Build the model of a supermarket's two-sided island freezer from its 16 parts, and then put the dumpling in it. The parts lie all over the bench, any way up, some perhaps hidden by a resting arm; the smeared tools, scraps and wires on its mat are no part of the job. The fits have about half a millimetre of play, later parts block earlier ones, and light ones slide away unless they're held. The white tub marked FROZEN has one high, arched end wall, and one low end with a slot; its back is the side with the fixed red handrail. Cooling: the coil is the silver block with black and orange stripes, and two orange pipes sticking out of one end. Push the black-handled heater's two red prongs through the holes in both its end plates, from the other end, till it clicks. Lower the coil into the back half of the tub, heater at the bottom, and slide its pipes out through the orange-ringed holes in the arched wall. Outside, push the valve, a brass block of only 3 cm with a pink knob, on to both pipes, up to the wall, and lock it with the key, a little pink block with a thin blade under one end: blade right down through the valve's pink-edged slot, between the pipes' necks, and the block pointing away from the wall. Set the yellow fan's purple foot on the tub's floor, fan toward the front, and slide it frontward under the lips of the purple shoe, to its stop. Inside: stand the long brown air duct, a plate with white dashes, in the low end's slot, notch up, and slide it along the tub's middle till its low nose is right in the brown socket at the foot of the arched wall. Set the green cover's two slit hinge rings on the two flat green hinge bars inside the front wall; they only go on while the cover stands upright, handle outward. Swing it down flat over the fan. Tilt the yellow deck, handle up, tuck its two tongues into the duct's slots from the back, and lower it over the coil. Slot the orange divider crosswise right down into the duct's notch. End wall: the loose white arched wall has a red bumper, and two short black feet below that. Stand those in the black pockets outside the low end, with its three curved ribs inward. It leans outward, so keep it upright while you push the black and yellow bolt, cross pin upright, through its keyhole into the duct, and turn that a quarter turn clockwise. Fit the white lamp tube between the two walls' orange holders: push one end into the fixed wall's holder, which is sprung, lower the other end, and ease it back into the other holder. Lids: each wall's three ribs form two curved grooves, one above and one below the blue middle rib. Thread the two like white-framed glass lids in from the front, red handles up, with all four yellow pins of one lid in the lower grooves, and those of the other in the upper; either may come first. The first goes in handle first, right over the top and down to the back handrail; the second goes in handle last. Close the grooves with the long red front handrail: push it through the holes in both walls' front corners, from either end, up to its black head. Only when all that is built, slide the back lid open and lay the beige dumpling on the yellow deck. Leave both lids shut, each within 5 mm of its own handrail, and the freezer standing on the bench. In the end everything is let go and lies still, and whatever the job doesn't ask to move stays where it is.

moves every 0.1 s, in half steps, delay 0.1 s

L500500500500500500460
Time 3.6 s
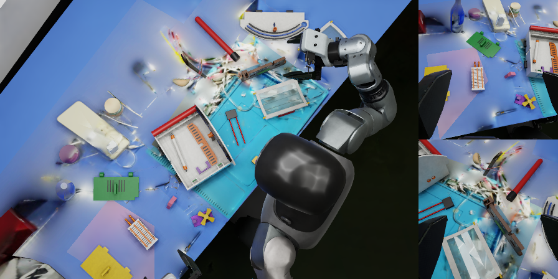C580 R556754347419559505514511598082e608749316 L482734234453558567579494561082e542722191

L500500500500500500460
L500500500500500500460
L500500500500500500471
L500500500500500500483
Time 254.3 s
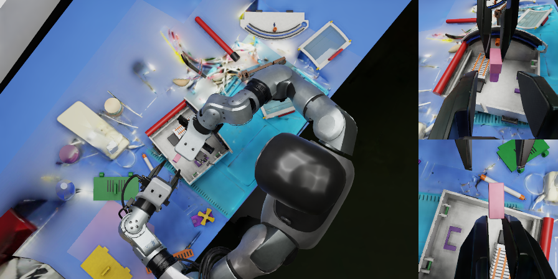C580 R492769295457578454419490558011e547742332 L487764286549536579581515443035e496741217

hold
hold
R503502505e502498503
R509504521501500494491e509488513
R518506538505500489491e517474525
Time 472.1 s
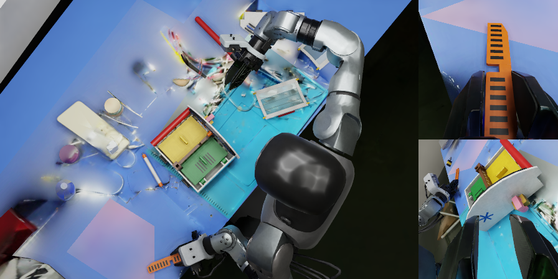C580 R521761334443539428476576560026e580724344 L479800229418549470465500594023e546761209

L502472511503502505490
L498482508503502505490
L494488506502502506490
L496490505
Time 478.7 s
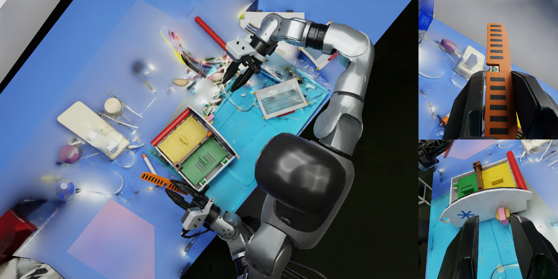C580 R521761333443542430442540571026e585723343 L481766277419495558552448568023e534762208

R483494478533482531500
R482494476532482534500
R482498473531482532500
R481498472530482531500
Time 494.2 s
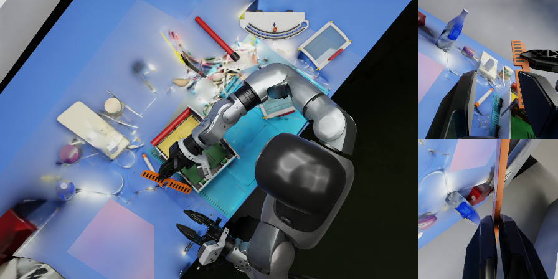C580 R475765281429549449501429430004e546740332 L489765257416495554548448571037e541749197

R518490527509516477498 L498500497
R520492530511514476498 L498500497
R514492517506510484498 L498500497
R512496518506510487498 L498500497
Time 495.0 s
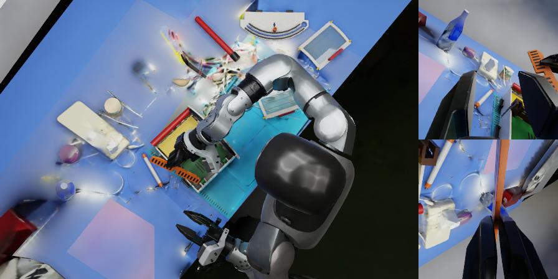C580 R482763289437570467474441424004e546734335 L488764256415495553548448571037e541749197

R517506529509512484498
R517506529511512483498
R516506531511514483498
R516508531511514483498
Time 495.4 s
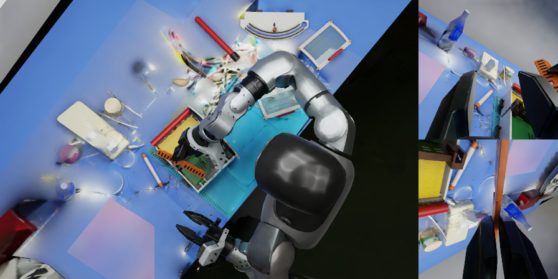C580 R485764294442578475464448422004e547733336 L488764256415495553548448571037e541749197

R517512532511514483498
R518514531512514482498
R518514531512512482498
R517516529512512482498
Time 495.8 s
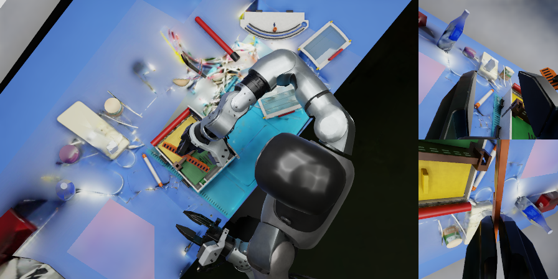C580 R488766298449585484454458422004e547732337 L488764256415495553548448571037e541749197

R518518531511514481498
R517518529511514481498
R515516526511514483498
R512516526512514485498
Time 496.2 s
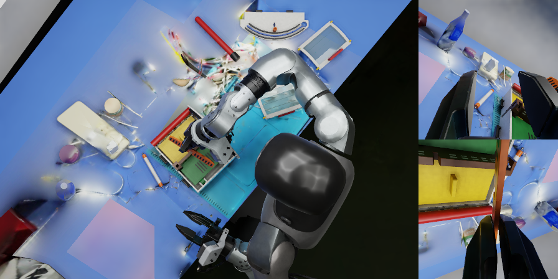C580 R491768301456590492446467423004e547731337 L488764256415495553548448571037e541749197

R511516524512512485498
R511514519512512485498
R511514519510512486498
R508512516508510487498e492480498
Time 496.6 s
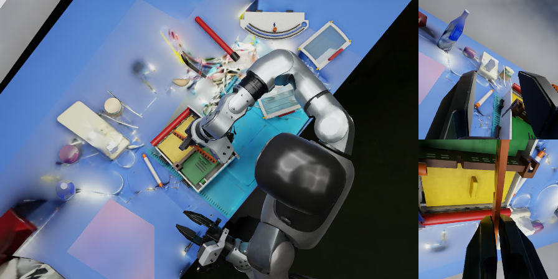C580 R494771305465594502438478425004e546730336 L488764256415495553548448571037e541749197

R507512517508510487498e489478498
R507514514508510487498
R508518516507512488498
R506512513507510488498
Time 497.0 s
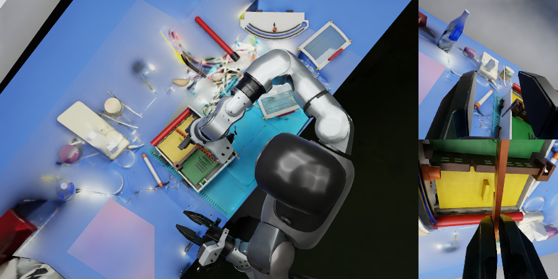C580 R495772306471595507434486427004e544728335 L488764256415495553548448571037e541749197

R504508514508510490498e488482493
R503508512506508491498e488478493
R505510511506508491498
R505510511504508492498
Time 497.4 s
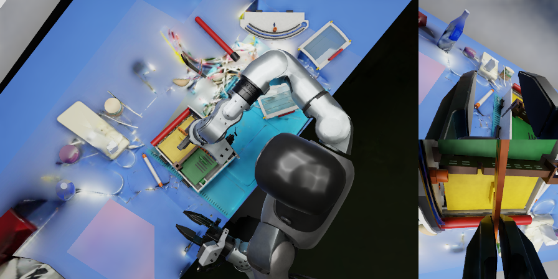C580 R496774307476596512431492428004e542726334 L488764256415495553548448571037e541749197

R502508511506508494498
R502506511507508493498
R501506512507508493498e486478490
R502506513507508493498e486474490
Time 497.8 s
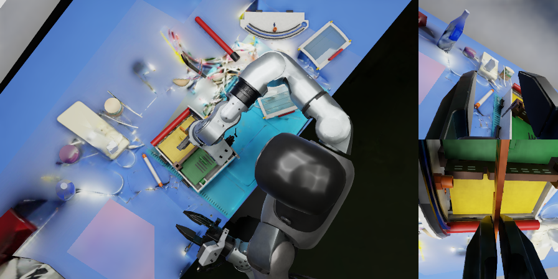C580 R496775308480597515429496430004e541726333 L488764256415495553548448571037e541749197

R503510512508510490498
R506514513507512488498
R503510512508510490498
R503506515507510493498
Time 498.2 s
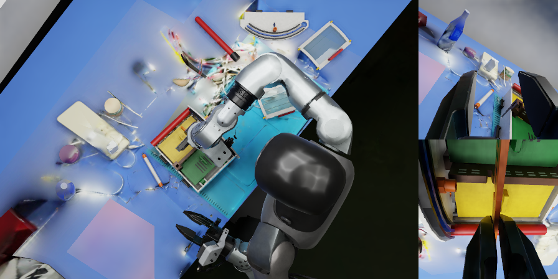C580 R497777308486597519426502432004e539723331 L488764256415495553548448571037e541749197

R499502510507506496498e492482491
R499500510503506498498e494482494
R500502507
R500502507
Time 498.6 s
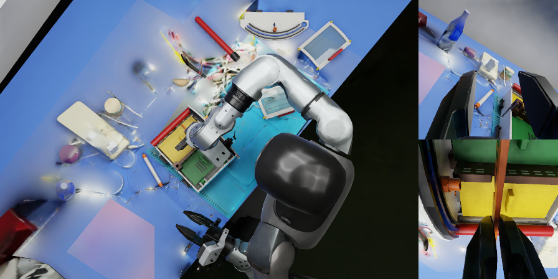C580 R497777309489597522425506434004e537721330 L488764256415495553548448571037e541749197

R498500508
R498498508
R497498507
R497498507
R498498508
R498498508
R497498507
R498498508
R498498508
R499500506
R499500503500502500498
R501500502
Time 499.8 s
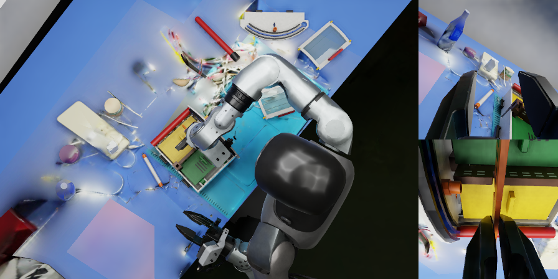C580 R497777309489597522424506435004e537721330 L488764256415495553548448571037e541749197

hold
Re499488498
R499500506e499488498
R499500506
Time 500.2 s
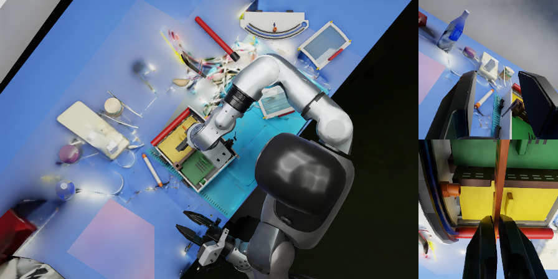C580 R497777308489597521425506434004e537721330 L488764256415495553548448571037e541749197

R499500506
R497498507
R497498507
R497498507
R497498507
R497498507
R497498507
R497498507
R497498507
R497500507
R498504504
R499508503
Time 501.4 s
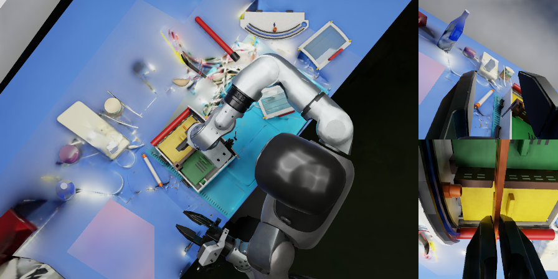C580 R498778308489597522425506435004e537720329 L488764256415495553548448571037e541749197

R498508501499500503498
R498510501
R498510504499502503498
R496510508e498494497
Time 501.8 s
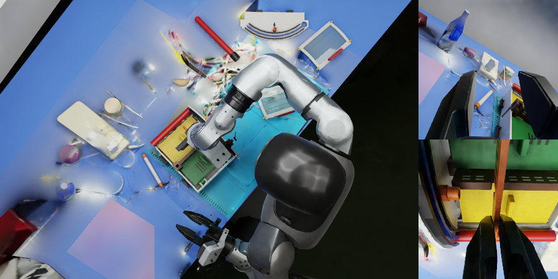C580 R498779308489597521424505435004e537720329 L488764256415495553548448571037e541749197

R497506507e498492497
R501504504
hold
hold
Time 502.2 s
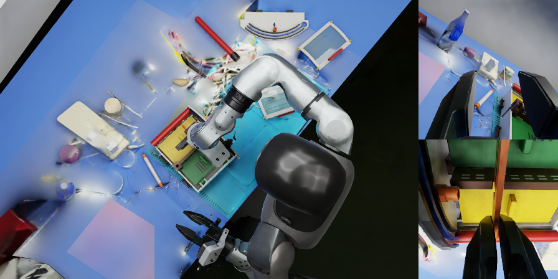C580 R497780309488597521424505435004e537720329 L488764256415495553548448571037e541749197

hold
R498502501503502501498
hold
hold
hold
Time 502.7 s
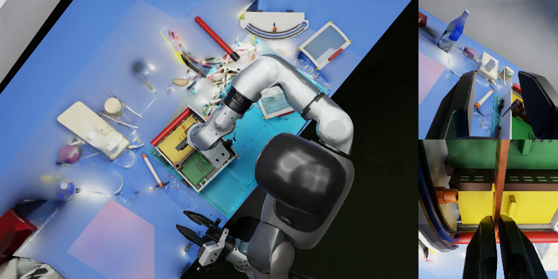C580 R497780309488597521423505436004e536720329 L488764256415495553548448571037e541749197

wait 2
R501502502
R501506502
R500506500
R500508500
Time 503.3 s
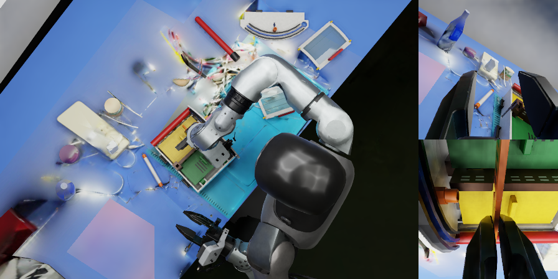C580 R497780309488597522423505436004e536720329 L488764256415495553548448571037e541749197

R500510500
R500510500
R500510500
R501510502
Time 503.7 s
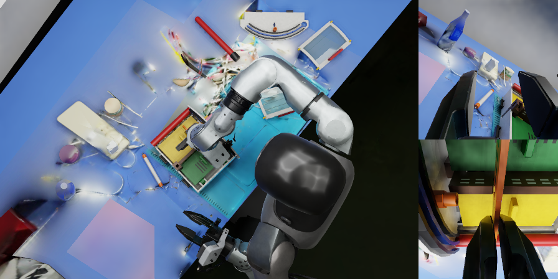C580 R497781309489597522423506436004e536720328 L488764256415495553548448571037e541749197

R500510500
R500506500
R500504500
hold
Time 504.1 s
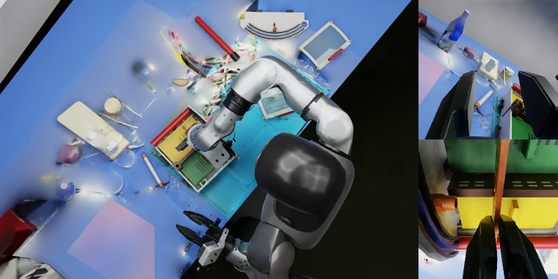C580 R497782309488597522423506436004e536721328 L488764256415495553548448571037e541749197

hold
hold
hold
hold
hold
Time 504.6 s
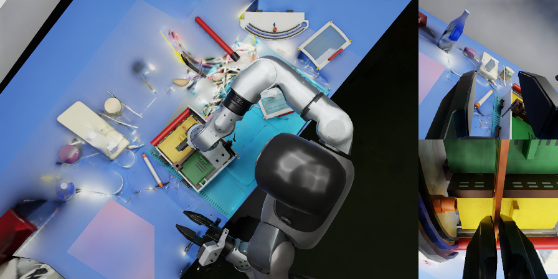C580 R497782309488597522423505436004e536721328 L488764256415495553548448571037e541749197

hold
R500502500502500503498
R498502501
hold
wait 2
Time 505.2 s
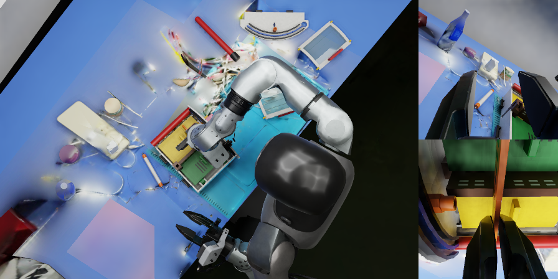C580 R497783310487596523423505437004e536721328 L488764256415495553548448571037e541749197

hold
R502502499
R503502498
R502500496
R502500499
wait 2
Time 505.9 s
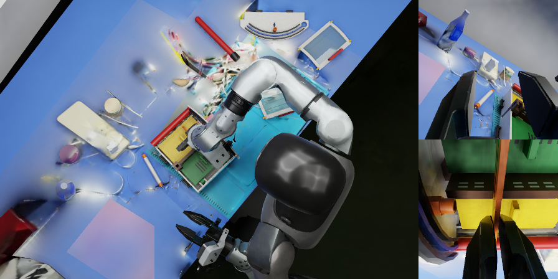C580 R497783309487596523423504437004e536722328 L488764256415495553548448571037e541749197

R500504500
R500506500
R500506500
R500506500
R500508500
R500506500
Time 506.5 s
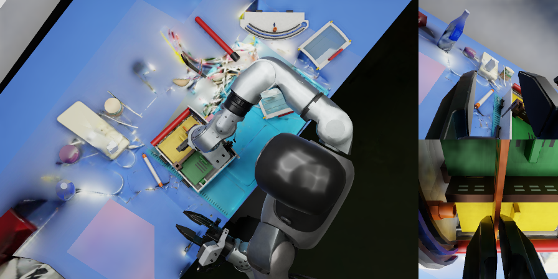C580 R497784309487596523423505436004e536722328 L488764256415495553548448571037e541749197

R500506500
R500508500
R500506500
R500506500
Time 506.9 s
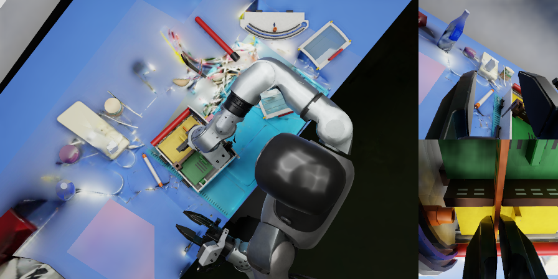C580 R497785309487596523423505436004e536723328 L488764256415495553548448571037e541749197

R502508499
R502508499
R500504500
hold
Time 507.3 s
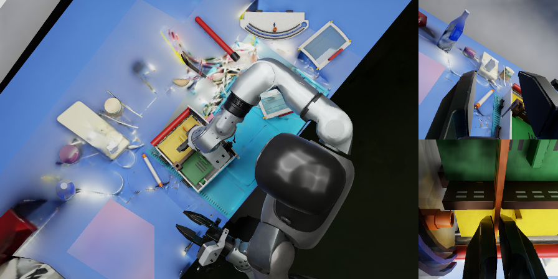C580 R497786309487596523423505436004e536723328 L488764256415495553548448571037e541749197

hold
hold
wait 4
R503502501504500502498
R504504502507500503498
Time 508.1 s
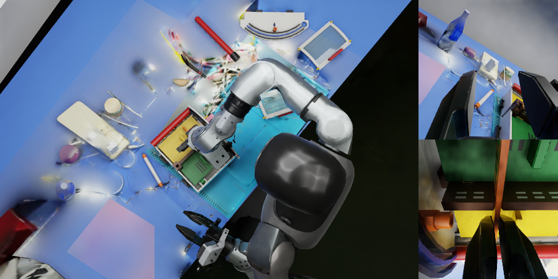C580 R497786309487596523423505436004e536723328 L488764256415495553548448571037e541749197

R502504503507500503498
R502504503
R504504502
R503504501
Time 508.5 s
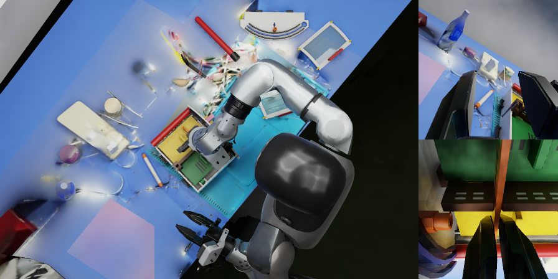C580 R497786309485595526423505436004e535724327 L488764256415495553548448571037e541749197

R504504502
R504502502
R504502502
R503504501
R504504502
R504502502
R504504502
R504504502
R504502502
R503502501
R501500502
R501500502500500500518
R503500501500500500518
R502500499500500500512
hold
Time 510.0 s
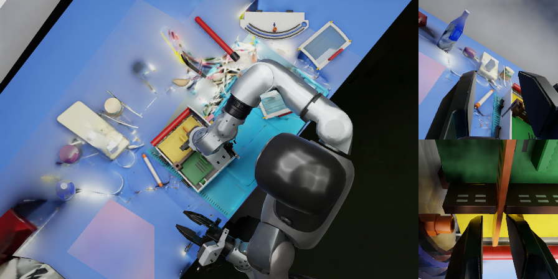C580 R497786309485595526423505437019e535724327 L488764256415495553548448571037e541749197

hold
R498496501
R498496501
R501486497
R504474495
R503472493
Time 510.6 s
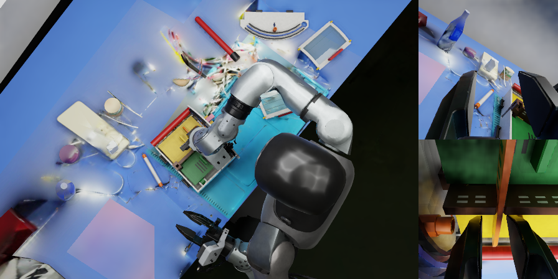C580 R498786309485595526423505436020e536724328 L488764256415495553548448571037e541749197

R504468495
R506466494
R504470495
R502482496
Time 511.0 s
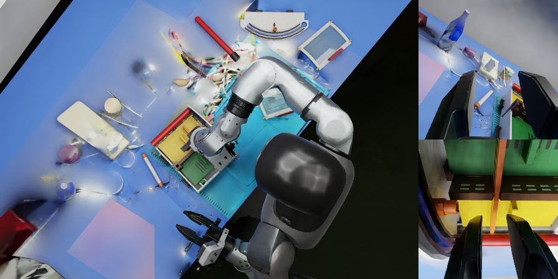C580 R498782308484595527423505436020e536721328 L488764256415495553548448571037e541749197

R502490499
R501492502
R499492503
R498494501
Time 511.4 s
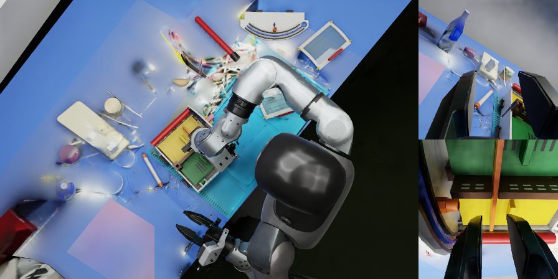C580 R498780307484595526424505436020e536720328 L488764256415495553548448571037e541749197

R498494501
R498494501
R500494500
R500494500
R500494500
R498494501
R498494501
R498494501
R506484498496502498500
R512474497494502494500
R519468492493502493500
R519468489493500493500
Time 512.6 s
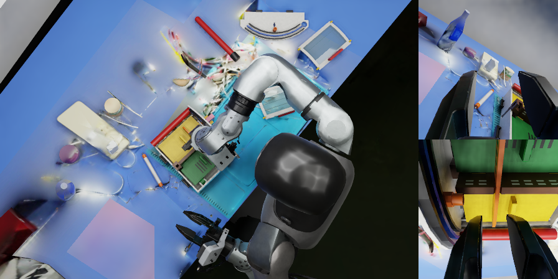C580 R500778308486596525423505437020e537719329 L488764256415495553548448571037e541749197

R519468489490500492500
R519468492490500492500e508466504
R514474493493500493500e506466501
R522482493493502493512
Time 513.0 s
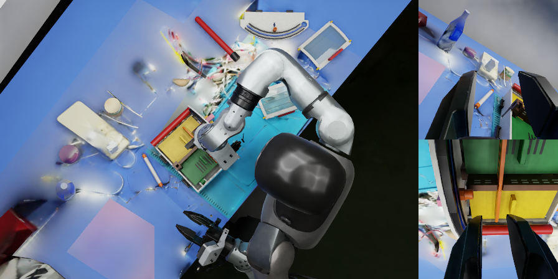C580 R502772307490597520423505437020e539715331 L488764256415495553548448571037e541749197

R529488493492502491512
R532484493493502493506
R529480490491500494500
R531482492493500493500e513474506
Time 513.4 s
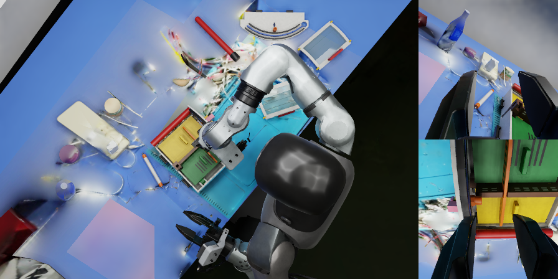C580 R506770306493598517423505437031e540712332 L488764256415495553548448571037e541749197

R526482492493502493500e512472504
R527488494493502493500
R524492496494502494500
R519498497494500494500
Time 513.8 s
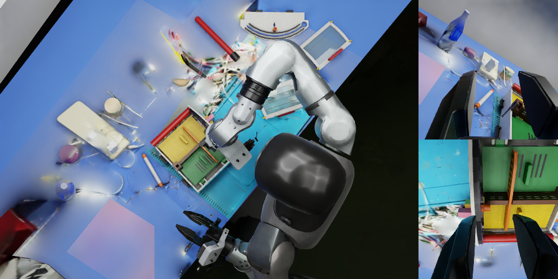C580 R511767305498599513423506437031e542709333 L488764256415495553548448571037e541749197

R516504494495500496500
R514508496494500494500
R514510496494500494500
R513510498494502494500e504496502
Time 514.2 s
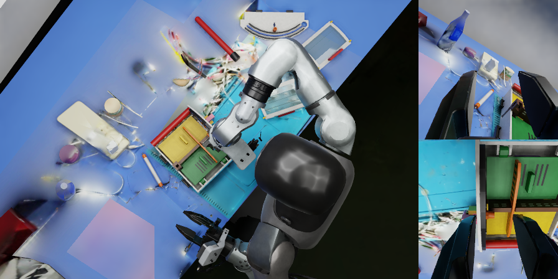C580 R513768304500600510423506436031e543709334 L488764256415495553548448571037e541749197

R513510498495502496500e503494501
R514510500497502495500
R512508499
R510506501497502495500
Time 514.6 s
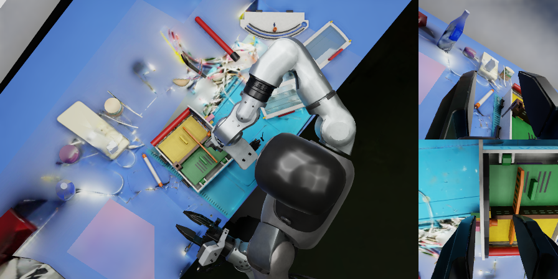C580 R515770304501600508423506436031e544708334 L488764256415495553548448571037e541749197

R510508501
R512508499495500496500
R512508499
R512508499497500495500
